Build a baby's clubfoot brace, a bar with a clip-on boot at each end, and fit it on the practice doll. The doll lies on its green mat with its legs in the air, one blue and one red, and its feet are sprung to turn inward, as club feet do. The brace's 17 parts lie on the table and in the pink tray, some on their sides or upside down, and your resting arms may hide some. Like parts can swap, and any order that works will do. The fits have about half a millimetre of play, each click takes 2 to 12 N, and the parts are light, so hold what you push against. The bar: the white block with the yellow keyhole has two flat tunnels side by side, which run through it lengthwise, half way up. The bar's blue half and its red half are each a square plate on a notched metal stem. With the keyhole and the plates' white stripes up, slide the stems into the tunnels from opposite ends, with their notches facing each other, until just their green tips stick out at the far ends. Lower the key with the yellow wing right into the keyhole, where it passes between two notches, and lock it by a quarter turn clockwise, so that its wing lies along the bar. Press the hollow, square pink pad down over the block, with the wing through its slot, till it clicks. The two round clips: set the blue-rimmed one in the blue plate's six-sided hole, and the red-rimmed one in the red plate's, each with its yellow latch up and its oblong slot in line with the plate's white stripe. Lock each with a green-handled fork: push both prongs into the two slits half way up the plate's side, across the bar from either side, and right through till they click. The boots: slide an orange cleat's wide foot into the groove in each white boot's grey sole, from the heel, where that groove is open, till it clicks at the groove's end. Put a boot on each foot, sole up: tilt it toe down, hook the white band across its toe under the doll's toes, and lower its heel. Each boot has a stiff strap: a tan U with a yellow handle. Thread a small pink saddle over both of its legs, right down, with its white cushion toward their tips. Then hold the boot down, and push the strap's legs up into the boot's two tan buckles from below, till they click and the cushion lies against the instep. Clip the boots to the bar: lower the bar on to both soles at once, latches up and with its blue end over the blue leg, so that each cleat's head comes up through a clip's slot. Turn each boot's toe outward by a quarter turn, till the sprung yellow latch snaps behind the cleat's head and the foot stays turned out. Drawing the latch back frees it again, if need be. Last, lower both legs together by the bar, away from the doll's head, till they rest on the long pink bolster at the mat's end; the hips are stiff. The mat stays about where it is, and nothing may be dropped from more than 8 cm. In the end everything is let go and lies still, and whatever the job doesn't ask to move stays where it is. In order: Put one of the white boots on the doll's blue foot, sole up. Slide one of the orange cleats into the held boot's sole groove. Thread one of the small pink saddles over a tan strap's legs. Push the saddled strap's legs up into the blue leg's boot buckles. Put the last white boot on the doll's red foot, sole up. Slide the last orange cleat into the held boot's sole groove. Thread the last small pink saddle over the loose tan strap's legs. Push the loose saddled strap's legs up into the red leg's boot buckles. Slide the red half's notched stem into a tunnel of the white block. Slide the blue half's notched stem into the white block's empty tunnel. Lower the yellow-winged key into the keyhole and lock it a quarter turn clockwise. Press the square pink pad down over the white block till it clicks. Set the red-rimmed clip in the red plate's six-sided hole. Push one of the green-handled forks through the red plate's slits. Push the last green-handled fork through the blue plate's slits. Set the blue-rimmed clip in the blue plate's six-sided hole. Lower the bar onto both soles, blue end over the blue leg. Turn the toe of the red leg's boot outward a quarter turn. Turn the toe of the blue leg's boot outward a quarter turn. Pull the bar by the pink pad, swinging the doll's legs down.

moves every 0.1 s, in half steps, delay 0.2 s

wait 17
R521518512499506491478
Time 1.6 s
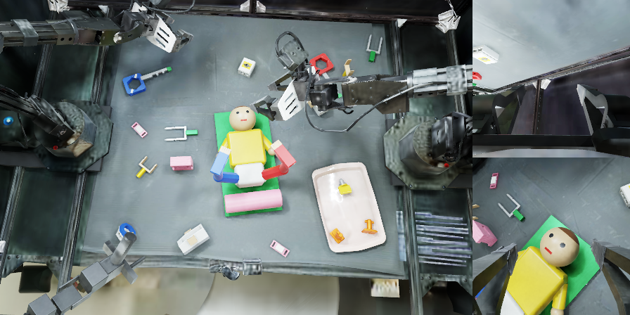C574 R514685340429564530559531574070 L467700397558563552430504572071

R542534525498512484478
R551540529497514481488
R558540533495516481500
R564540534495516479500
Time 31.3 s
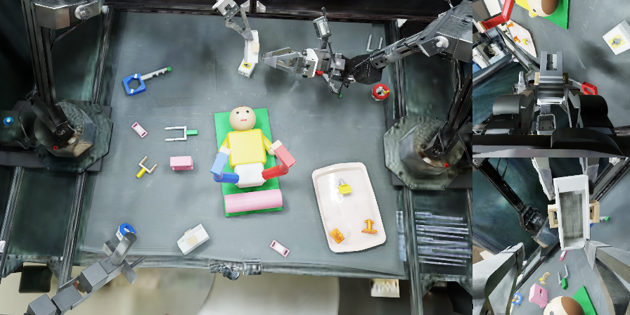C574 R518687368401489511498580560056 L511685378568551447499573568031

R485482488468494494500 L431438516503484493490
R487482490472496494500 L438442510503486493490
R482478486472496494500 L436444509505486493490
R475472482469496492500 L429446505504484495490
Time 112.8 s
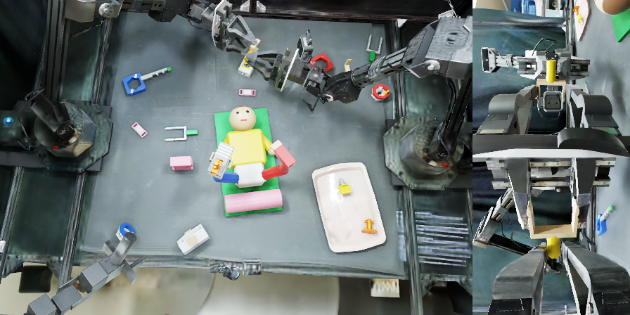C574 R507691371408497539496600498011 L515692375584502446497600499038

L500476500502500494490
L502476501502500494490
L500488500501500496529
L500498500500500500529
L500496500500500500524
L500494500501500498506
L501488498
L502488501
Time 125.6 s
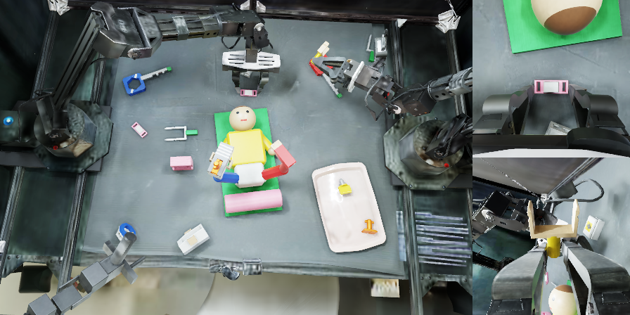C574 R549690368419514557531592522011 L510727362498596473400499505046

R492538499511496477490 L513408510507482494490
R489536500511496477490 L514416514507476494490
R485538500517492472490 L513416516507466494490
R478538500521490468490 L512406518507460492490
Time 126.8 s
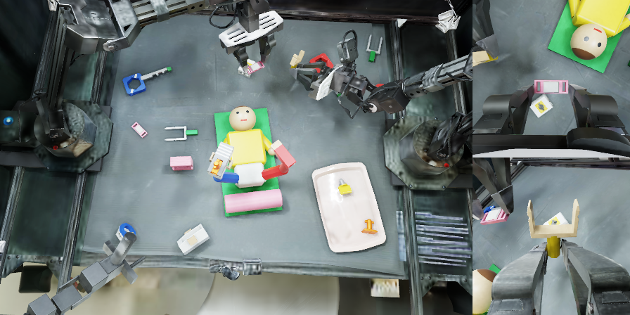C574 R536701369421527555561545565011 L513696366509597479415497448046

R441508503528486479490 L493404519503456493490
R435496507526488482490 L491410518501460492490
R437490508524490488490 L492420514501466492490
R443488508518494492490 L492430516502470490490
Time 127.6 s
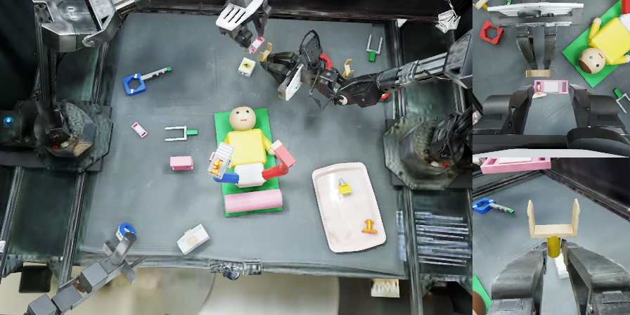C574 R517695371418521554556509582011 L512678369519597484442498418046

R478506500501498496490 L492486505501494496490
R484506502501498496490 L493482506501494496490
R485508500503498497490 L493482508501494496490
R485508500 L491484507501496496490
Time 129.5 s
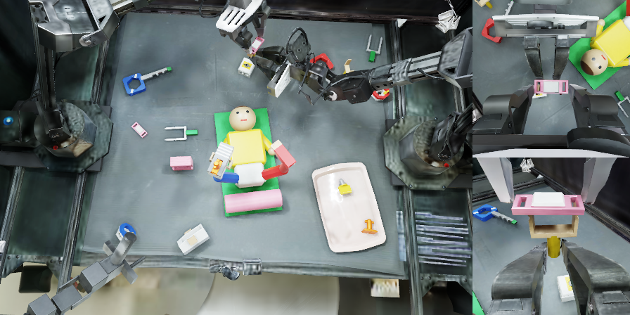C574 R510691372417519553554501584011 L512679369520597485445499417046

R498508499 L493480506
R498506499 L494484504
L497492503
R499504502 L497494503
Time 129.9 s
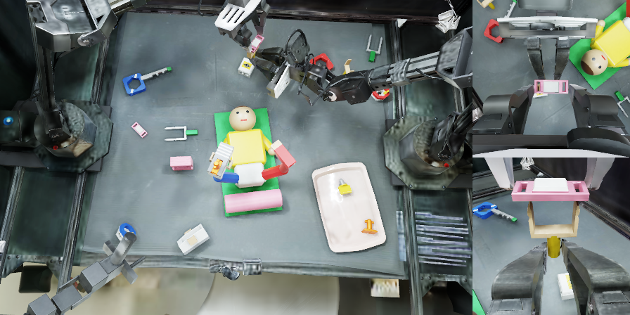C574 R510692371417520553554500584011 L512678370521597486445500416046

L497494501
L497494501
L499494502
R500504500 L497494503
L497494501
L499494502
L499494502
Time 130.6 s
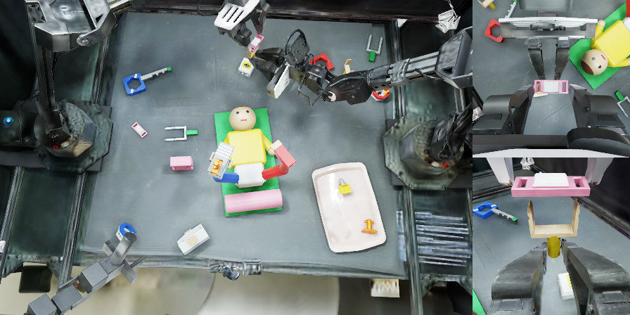C574 R510692371417520553554501584011 L512678370521597486445500416046

L497494503
L497494501
L497496501
L497494501
L497500503
L496504505503498499490
L495506507503496497490
L495506509
L493502506
L496500505
L497496503
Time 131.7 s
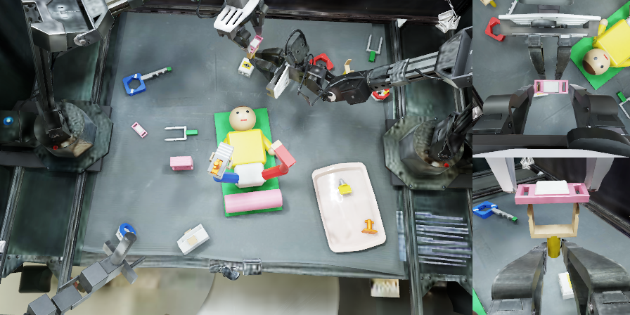C574 R510692371417520553554501584011 L511679370522597487446501416046

L497494503
L497496503
L497496503
L497494503
L497494503
L499494504
L497496501
L497494503
L497494501
L497496503
L497496501
L497494503
L497496503
L496500505
L496502505
L496500505
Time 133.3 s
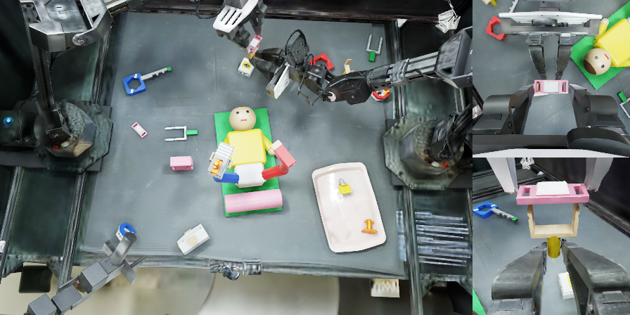C574 R510692371417520553554501584011 L511680370523597487447501415046

L497498503
hold
hold
hold
L499496502
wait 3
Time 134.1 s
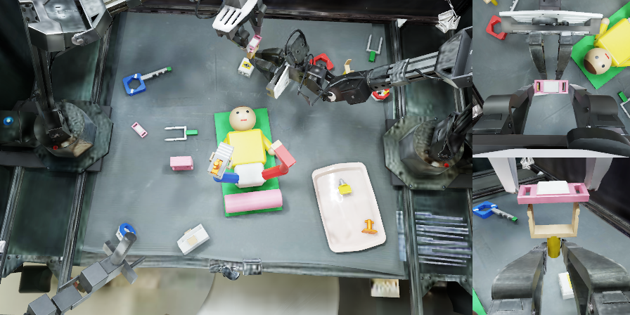C574 R510692371417520553554501584011 L511680371523597487447501415046

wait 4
L498502499
L500506500
L500506500
L500508500
L501510498
L500508500
L500506500
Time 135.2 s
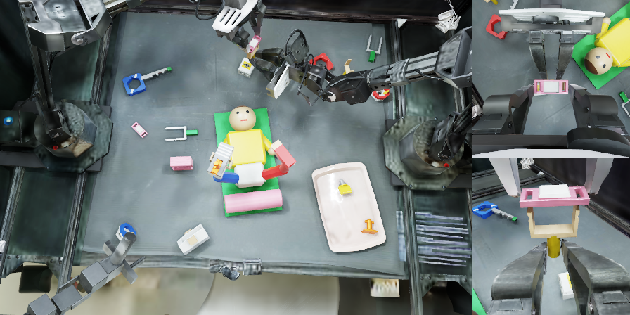C574 R510692371417520553554501584011 L511681371523597487447501415046

L501506496
hold
hold
L499508497
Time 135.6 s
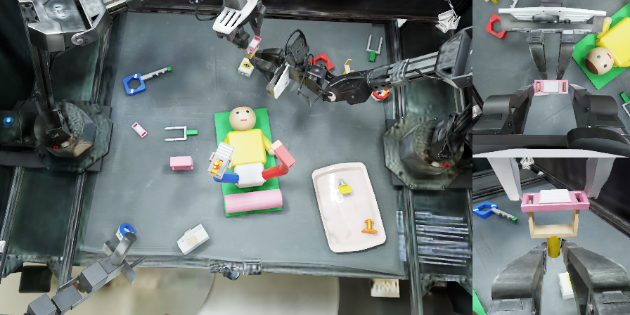C574 R510692371417520553554501584011 L511681371523597487447501415046

L499514497
L501510498
L501506498
hold
hold
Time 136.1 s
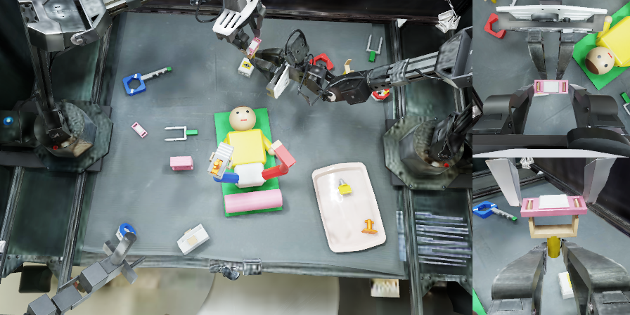C574 R510693371418520553554501584011 L511683371523596487447501415046

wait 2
L500510500
L500516500
L500518500499502502490
L501518498
L500522500
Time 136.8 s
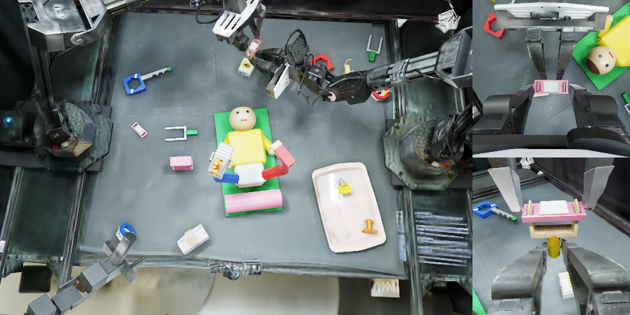C574 R510693371418520553554501584011 L511684371523596487447502415046

L502524501
L503522499
L500518500
L500512500
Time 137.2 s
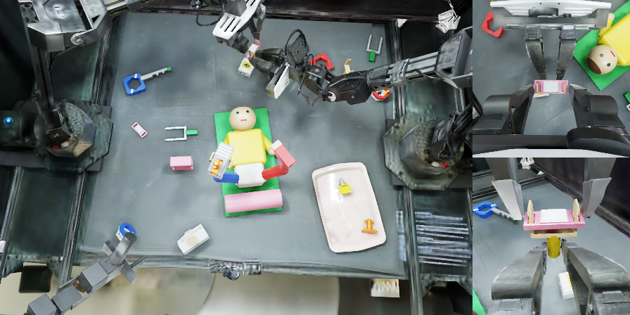C574 R510693371418520553554501584011 L511686371523596487446502416046

L500512500
L500510500
L500510500
L500510500
L500510500
L501510498
L500510500
L502508501
L500510500
L500510500
L502510501
L500510500
L500510500
L500510500
L501510498
L501510498
L501510498
L500508500
L501510498
L500504500499500502526
L500500500500500500526
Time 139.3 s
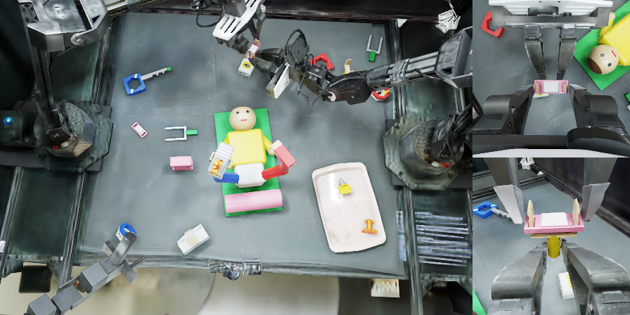C574 R510692371418520553554501584011 L511687371523596487446502416046

L500502500500500500522
R499498502 L500500500500500500505
hold
R499498502501500503490
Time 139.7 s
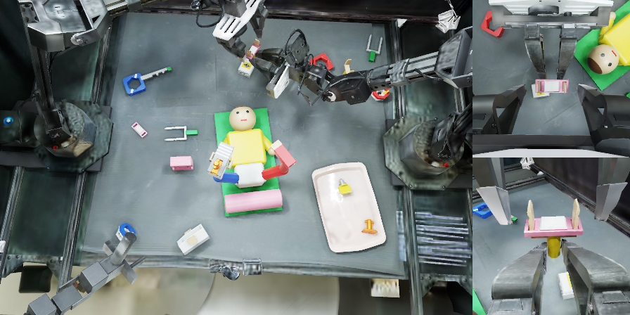C574 R510692371418520553554501584011 L511687371523597488446502416070

R498496499 L494472504
L489446506
R500500500 L485422511
L483408517
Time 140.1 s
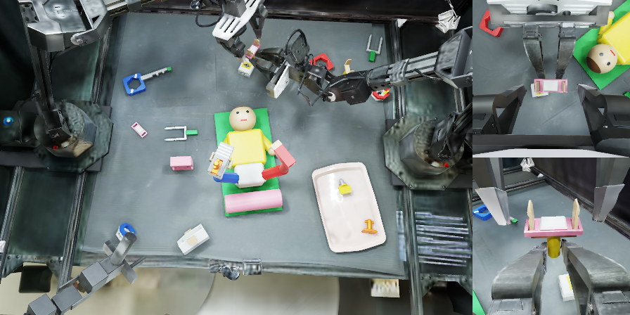C574 R510692372417519553554501584011 L510685371522597487446501416070

L486428514
R483500511502500488490 L486428514
R464498520505500476490 L484422513
R459496523503500475490 L484424513
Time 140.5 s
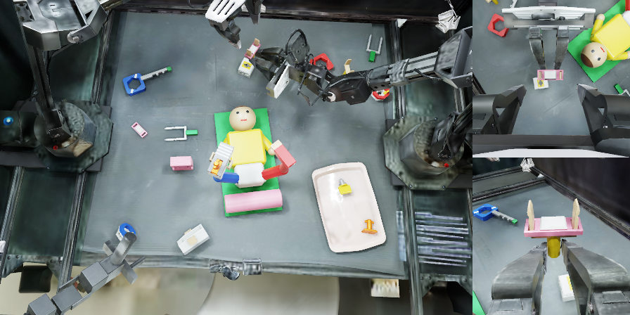C574 R509692372418519553554500584011 L507673373522597487445501416070

R459494516501496477490 L484424498504504495500
R460498508499492474490 L487424478507512492500
R462498504499490476490 L490426470509514488500
R467506498496488477490 L491426456512520485500
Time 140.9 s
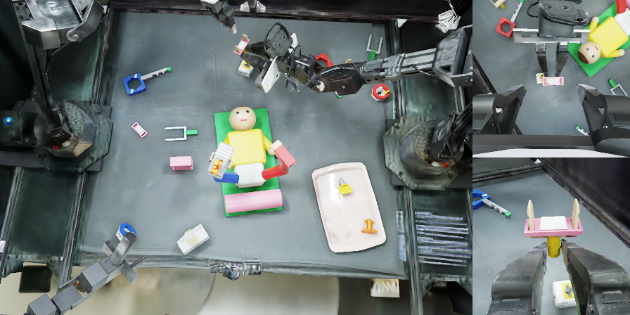C574 R503692375421531553552489585011 L504662374523597488444503417070

R471514491494486476490 L491428447515524484500
R474514490493486480490 L490440449514524486500
R476520484491482479490 L488452442514528491500
R476524478492478477490 L489458435514532491500
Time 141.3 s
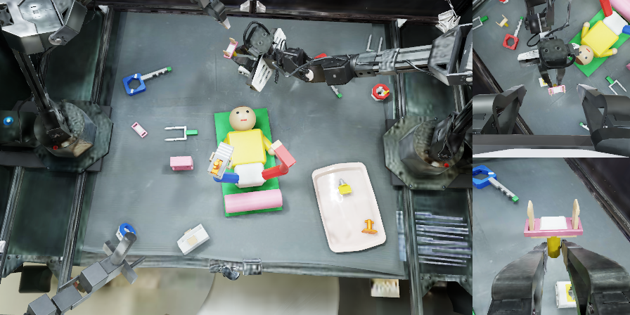C574 R498695373423544546543483589011 L502649367529595492436513424070

R485518483494484483490 L494472450511524494500
R486518482491482484490 L497484447510526495500
R484524470490476481490 L497494443514532497500
R483528461488470480490 L501506432515540500500
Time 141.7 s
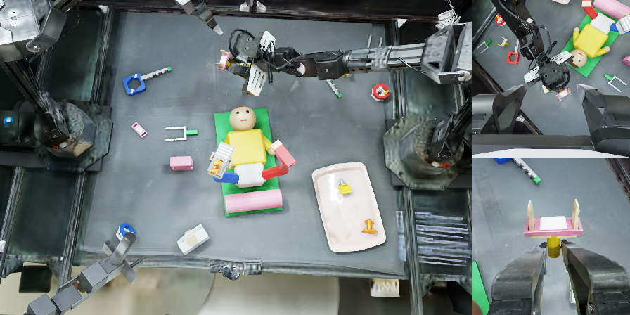C574 R495700368425556534529482594011 L500642358534594495425523437070

R484526457488468482490 L505514427514542501500
R484520453484466487490 L506528429513542505500
R484512453485466490490 L506534434512540507500
R485506449483464493490 L506540436512540509500
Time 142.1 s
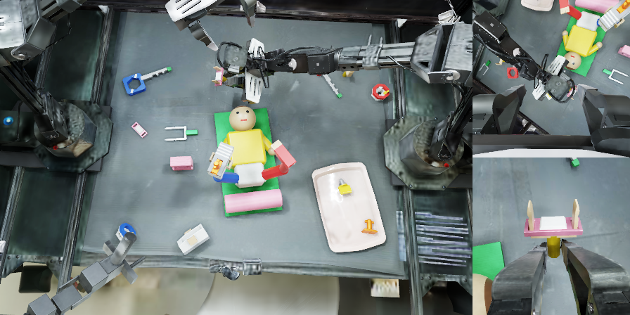C574 R492706360428568516507485599011 L500642347533594495413528459070

R484500449484464496490 L506542436512540509500
R484492447485464500490 L504542435512542509500
R484488447484462502490 L502542434512542507500
R484482447483462506490 L501546436514542508500
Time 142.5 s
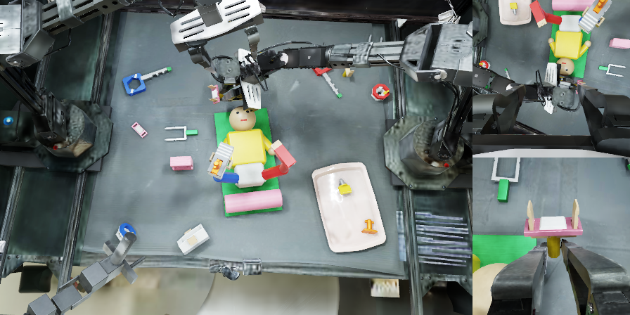C574 R490710349431572493483493598011 L500647336528596494405527483070

R487480450484462509490 L501544438514542508500
R489476451483464511490 L496544438513542510500
R489474451482464512490 L496546438512540509500
R494472450482464514490 L495554440513540511500
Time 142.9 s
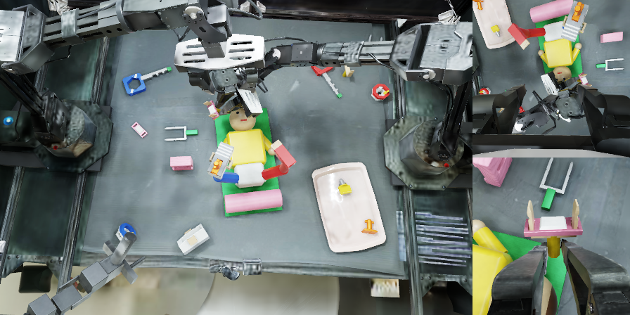C574 R489709338435570471459500591011 L500654325523597496403523511070

R497472452481464516490 L495558442513542511500
R500474455480466518490 L493562441512542513500
R503472454479466520490 L492564443512540513500
R508476458478468519490 L490568444513540516500
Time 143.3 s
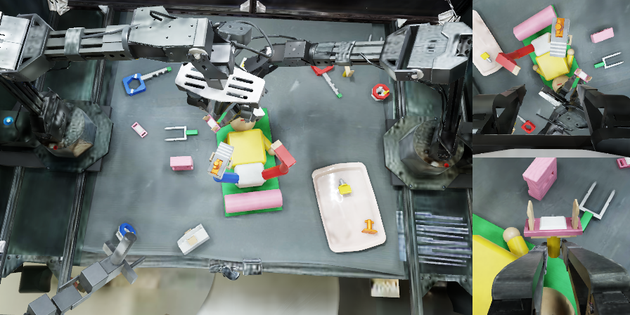C574 R489707328440562449439505579011 L498660315518598497408517536070

R510476459477468521490 L488566444514540514500
R513478460475470520490 L493548463509526510500
R516480463472472521490 L498528482504512506500
R519480467472474523490 L503516497
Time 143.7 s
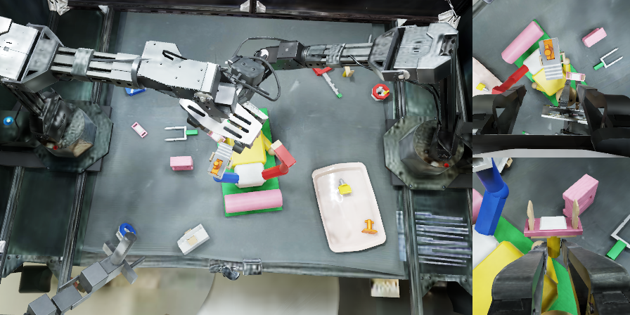C574 R491706319448550431423507563011 L496669306511599500419509558070

R518478471471476525490 L504514501
R511478483478484517490 L504514500
R508478486481488516490 L504514501
R505478487483490517490 L504514501
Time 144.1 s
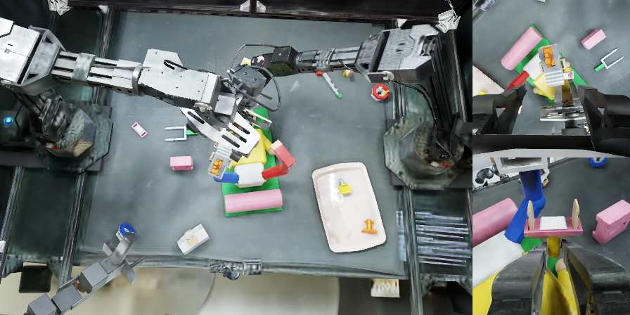C574 R495706312456533416412506548011 L496670304510599501421508560070

R506480485483492517490 L504512501
R502480490486494514490 L504512501
R498484489490496509490 L506514502
R495484490495498507490 L504514501
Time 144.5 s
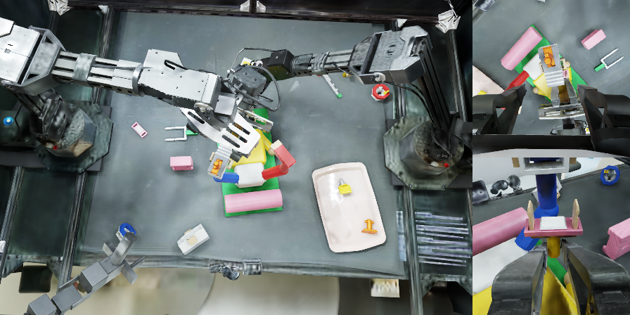C574 R497705309460523411409503542011 L496670304510599501421508560070

R493486484496498505490 L502512501
R492486482498498506490 L504512501
R489486483498500506490 L504514501
R493486491 L504514501
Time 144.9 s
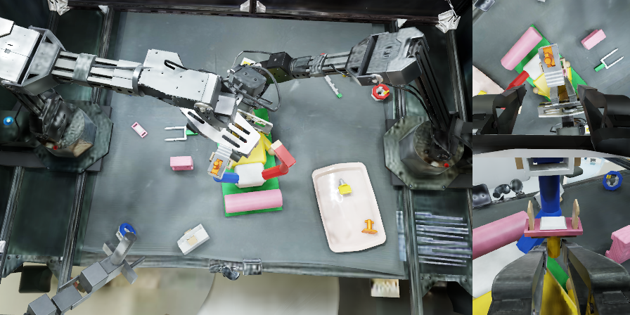C574 R496706308460521411409503541011 L496670304510599501421508560070

R496486494 L504514501
R498486499 L504512501
R498484499 L504512500
R499484497 L504512501
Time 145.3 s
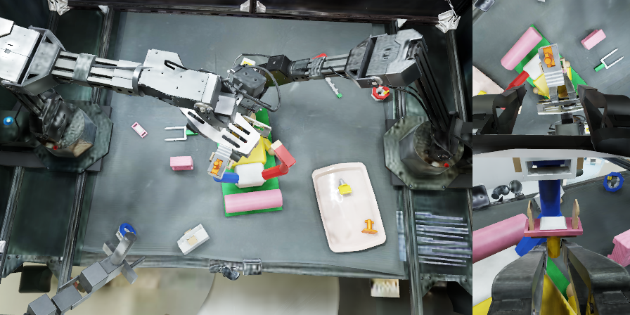C574 R496706306460521411409502542011 L495670304510599501421507560070

R499486497 L504512501
R498484499 L504512501
R499484497 L504514501
R499484497 L504512500
R499486497 L504510501
R499486497 L504508501
R499484497 L504508501
R498484499 L504508501
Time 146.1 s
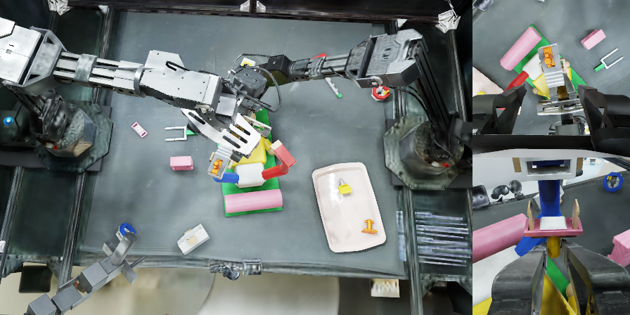C574 R496706306460521411409502542011 L496671304509600501421507560070

R499484497 L504508501
R499484497 L503506499
R499486497
R499486497
R501490498
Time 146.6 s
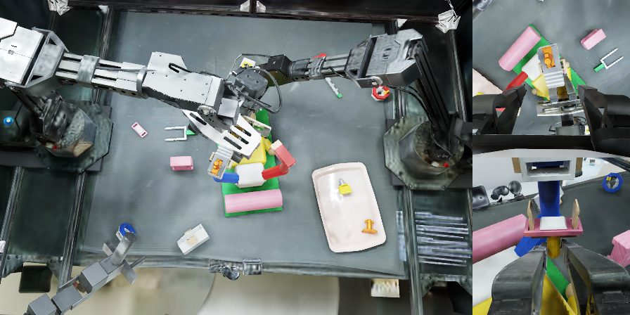C574 R495706306460520411409502542011 L496672304509600501421506561070

R501488498
R501488498
R501488498
R500490500
R501488498
R498492499
R498492499
R497492501
